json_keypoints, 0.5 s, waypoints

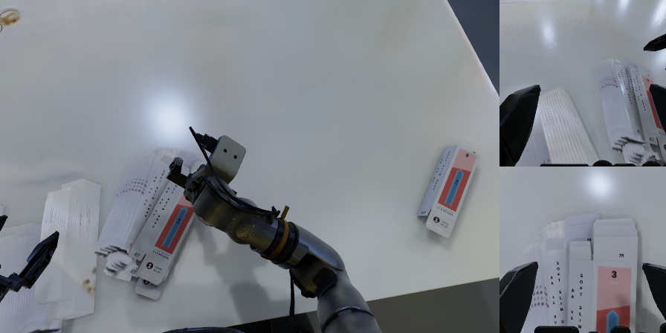R 338 46 76, 60 25 -76, -39 -73 -56, 82. L 232 273 184, 87 -38 -30, -38 -92 5, 82. Camera 88 -28 653, 41 -5 -91, -11 -99 0
{"right": {"points": [266.1, 15.1, 167.3, 358.2, 82.9, 104.7, 318.2, 8.5, 48.0]}, "left": {"points": [127.6, 318.9, 220.2, 212.9, 226.2, 186.7, 252.0, 320.0, 181.2]}}

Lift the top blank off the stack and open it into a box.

{"right": {"points": [250.6, 32.7, 167.0, 333.1, 101.6, 93.2, 288.6, 25.4, 42.5]}, "left": {"points": [127.6, 318.9, 220.2, 212.9, 226.1, 186.8, 252.0, 320.0, 181.3]}}
